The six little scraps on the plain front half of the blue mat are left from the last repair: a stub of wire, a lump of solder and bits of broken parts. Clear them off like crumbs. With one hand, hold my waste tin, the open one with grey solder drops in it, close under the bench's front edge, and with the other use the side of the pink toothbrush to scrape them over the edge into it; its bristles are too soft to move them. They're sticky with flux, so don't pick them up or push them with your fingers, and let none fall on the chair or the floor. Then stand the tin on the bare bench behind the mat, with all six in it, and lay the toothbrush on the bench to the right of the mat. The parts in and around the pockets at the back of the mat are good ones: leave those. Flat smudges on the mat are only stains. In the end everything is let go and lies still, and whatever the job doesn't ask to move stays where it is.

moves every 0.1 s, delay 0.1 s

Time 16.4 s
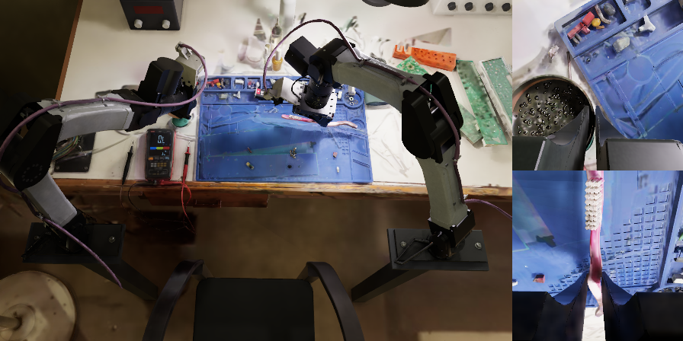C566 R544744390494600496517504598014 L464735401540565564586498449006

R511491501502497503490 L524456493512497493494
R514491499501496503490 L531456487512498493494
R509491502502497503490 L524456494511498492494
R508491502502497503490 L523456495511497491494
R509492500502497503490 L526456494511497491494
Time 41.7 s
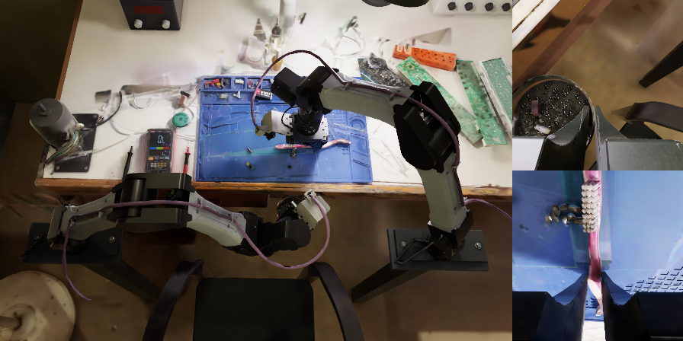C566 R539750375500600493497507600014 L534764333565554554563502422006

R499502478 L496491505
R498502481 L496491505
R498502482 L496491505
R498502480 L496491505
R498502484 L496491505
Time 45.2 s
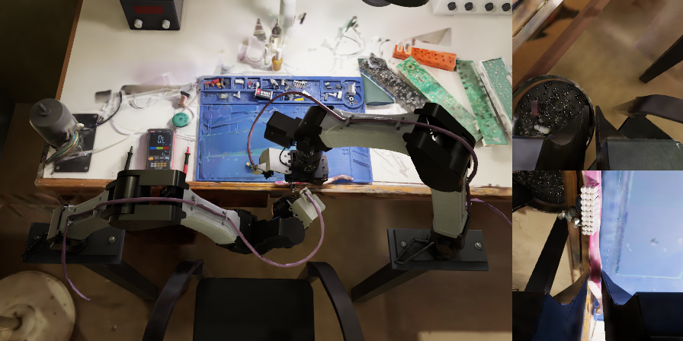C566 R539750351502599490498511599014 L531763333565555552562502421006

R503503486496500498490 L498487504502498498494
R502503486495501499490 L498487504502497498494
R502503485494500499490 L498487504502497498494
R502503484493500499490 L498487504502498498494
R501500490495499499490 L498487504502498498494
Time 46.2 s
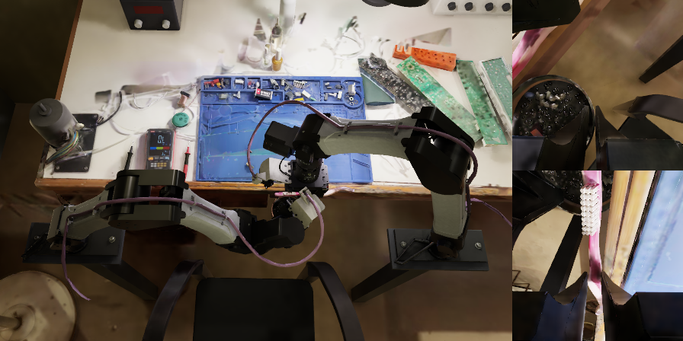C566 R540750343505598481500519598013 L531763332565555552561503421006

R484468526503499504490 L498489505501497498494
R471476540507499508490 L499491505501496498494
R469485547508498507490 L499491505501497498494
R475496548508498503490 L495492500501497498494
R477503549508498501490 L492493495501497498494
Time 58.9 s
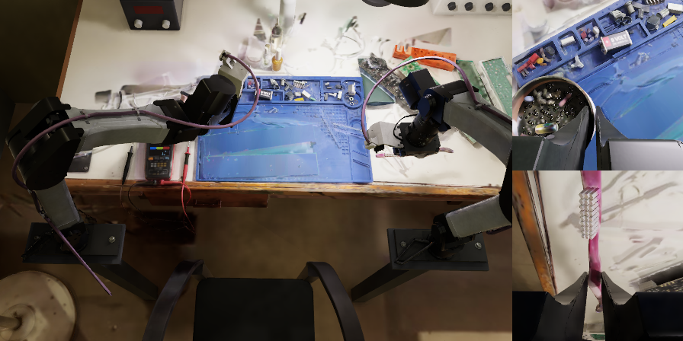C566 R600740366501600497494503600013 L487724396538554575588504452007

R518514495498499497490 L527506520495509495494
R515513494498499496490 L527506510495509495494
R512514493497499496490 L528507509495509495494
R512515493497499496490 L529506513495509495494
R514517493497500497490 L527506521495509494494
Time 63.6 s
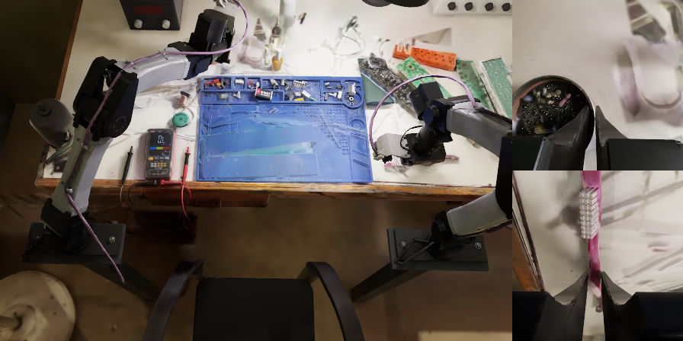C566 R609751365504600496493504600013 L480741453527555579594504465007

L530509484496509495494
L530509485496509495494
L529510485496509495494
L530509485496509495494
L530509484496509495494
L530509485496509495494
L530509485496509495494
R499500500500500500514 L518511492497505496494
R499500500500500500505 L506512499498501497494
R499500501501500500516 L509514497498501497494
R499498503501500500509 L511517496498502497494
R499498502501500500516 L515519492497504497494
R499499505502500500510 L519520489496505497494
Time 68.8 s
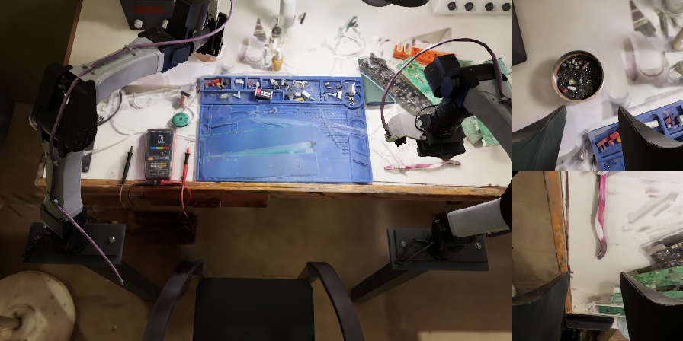C566 R609727363504599490493510599052 L471715440524555580595504468052

R498485510507500501500 L513497489498504496500
R499485510507500501500 L513496489498504496500
R499485510507500501500 L513495489499504496500
R499485510507499501500 L513495490499505496500
R499485510507500501500 L513495490499505497500
R499485510507500501500 L513495489499505497500
R499485510507500501500 L513495490499504497500
R499485510507500501500 L513495490499505497500
R498485510507500501500 L513495490499505496500
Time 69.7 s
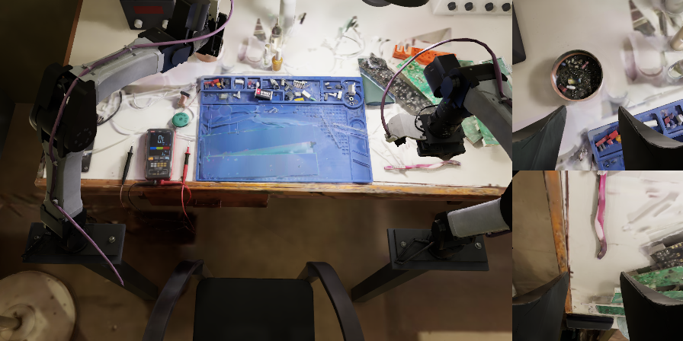C566 R609726363504600491493509599052 L471716440524555580595504468052

R499488508506500501500 L514495490499505497500
R500492505504500500500 L513495490499504497500
R500495503 L513495490499504497500
R500495503 L513495490499505497500
R500495503 L513495490499505497500
R500495503 L513495490499505497500
R500495503 L513495490499505497500
R500495504 L514495489499505497500
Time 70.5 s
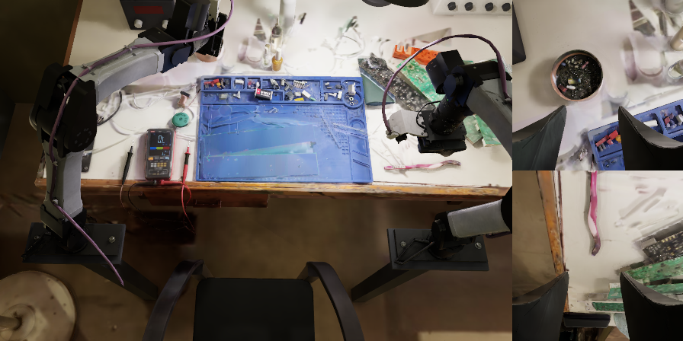C566 R608724364503600495493506600052 L471716440524555580595504468052

R500496503 L512495491499504497500
R500498501 L508497493499503497500
L505499495499502498500
L504500495
L504500496
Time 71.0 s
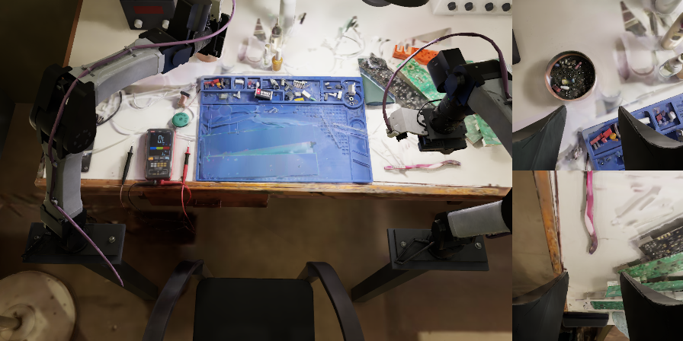C566 R608723365503600496493504600052 L473714438527555579594503466052

L504500496
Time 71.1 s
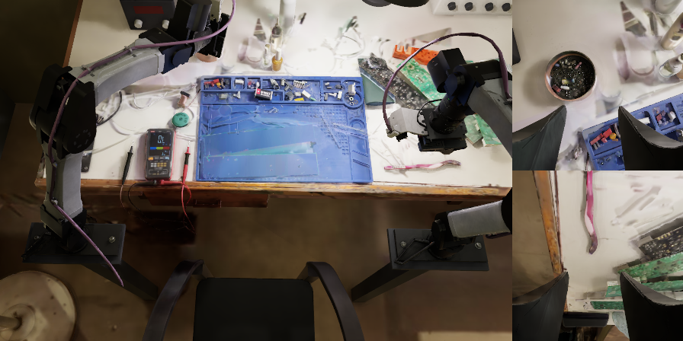C566 R608723365503600496493504600052 L473714438527555579594503466052

done
